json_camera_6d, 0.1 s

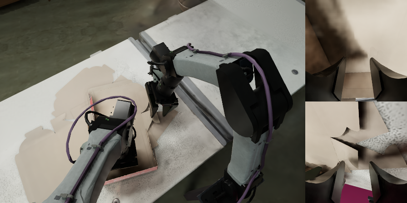R 19 41 714, -32 54 78, 91 -5 41, 44. L -74 176 643, -12 47 87, -20 -87 44, 43. Camera 685, 0 -46 -89
{"right": {"position": [0.019, 0.041, 0.714], "rotation": [-0.255, -0.841, 0.477, 0.912, -0.046, 0.407], "gripper": 0.044}, "left": {"position": [-0.074, 0.176, 0.643], "rotation": [-0.973, 0.116, -0.200, -0.196, -0.875, 0.444], "gripper": 0.043}}

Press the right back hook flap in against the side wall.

{"right": {"position": [0.013, 0.034, 0.705], "rotation": [-0.267, -0.855, 0.444, 0.894, -0.048, 0.446], "gripper": 0.043}, "left": {"position": [-0.083, 0.197, 0.653], "rotation": [-0.967, 0.075, -0.244, -0.189, -0.854, 0.485], "gripper": 0.043}}
